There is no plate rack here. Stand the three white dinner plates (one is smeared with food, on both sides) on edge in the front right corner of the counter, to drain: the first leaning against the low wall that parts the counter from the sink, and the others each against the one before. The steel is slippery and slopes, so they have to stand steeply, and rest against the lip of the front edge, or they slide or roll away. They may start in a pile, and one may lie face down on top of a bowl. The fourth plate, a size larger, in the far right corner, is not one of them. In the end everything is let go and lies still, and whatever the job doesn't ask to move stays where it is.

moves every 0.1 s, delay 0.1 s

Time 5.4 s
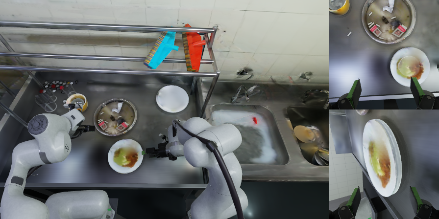C555 R471794357412548503548587507088e545653314 L399714360504589545600496500087e412666213

R496502505
R496502505
R496502504
R496502504
R497502503
R497502501
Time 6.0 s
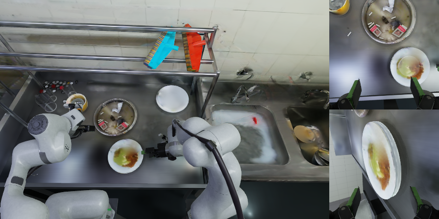C555 R470794358413548504548587508088e544654314 L399714360504589545600496500087e412666213

R499502501
hold
hold
hold
hold
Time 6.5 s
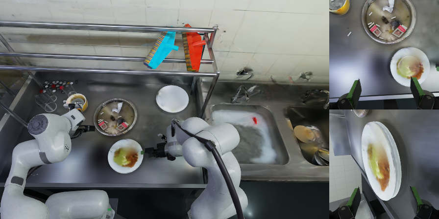C555 R470795358413549504549587508088e543654315 L399714360504589545600496500087e412666213

hold
hold
hold
R502504501500500501489
R503509501500500501489
R503513502500500501479
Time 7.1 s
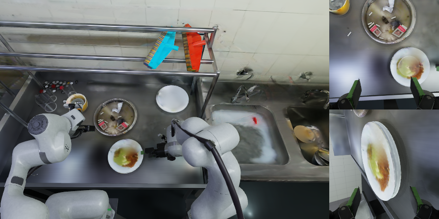C555 R470796358413549504549587508078e543655316 L399714360504589545600496500087e412666213

R504516503500501501489
R504517504500501501479
R504517504500501501489
R501514504500500502484
R499511504500500502494
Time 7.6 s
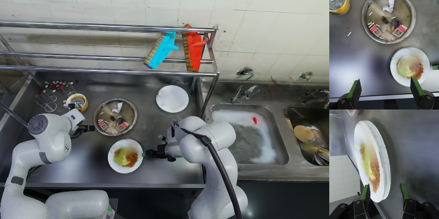C555 R471802358414550505550586508056e542658319 L399714360504589545600496500087e412666213

R495506503500500503494
R493502503
R490499502
R488498501
R486497499
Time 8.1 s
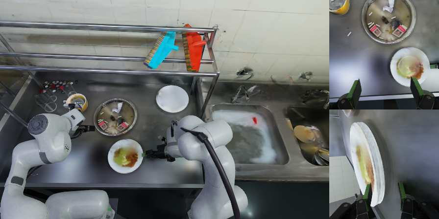C555 R470804360413550505550586508050e541660322 L399714360504589545600496500087e412666213

R485498497
R488498497
R488498497
R488499498
R490499498
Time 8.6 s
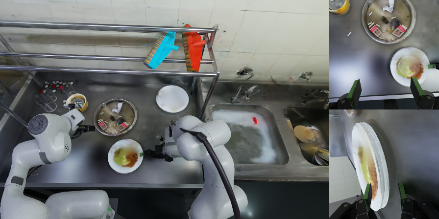C555 R466804360413548505549587508050e540661323 L399714360504589545600496500087e412666213

R489499497
R489500497
R490500497
R492500498
R495500498
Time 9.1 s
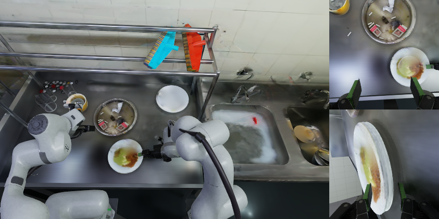C555 R463804359412548505548587508050e539661323 L399714360504589545600496500087e412666213

R497500498
R498500498
R498500498
R498500498
R498500499
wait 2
